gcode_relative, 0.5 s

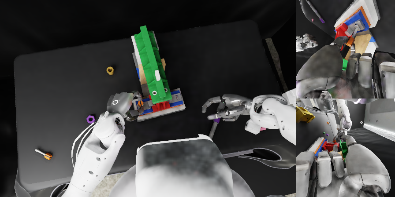R 308 -183 219, -33 94 -7, -62 -16 77, 36, tips -46 -73 197, -42 -118 197, -23 -78 94, -2 -80 88, 17 -86 79. L 397 51 140, 8 -49 -87, 99 15 1, 17, tips -49 83 188, -49 111 190, -27 82 91, -7 83 86, 12 89 76. Camera 188 52 1101, 23 -3 -97, -13 -99 0

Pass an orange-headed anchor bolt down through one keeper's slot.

T1 G91 G1 X0.0 Y0.0 Z0.0 A0.0 B0.0 C0.0 S38.7
T2 G91 G1 X0.2 Y0.6 Z-5.9 A0.0 B0.0 C0.0 S9.1
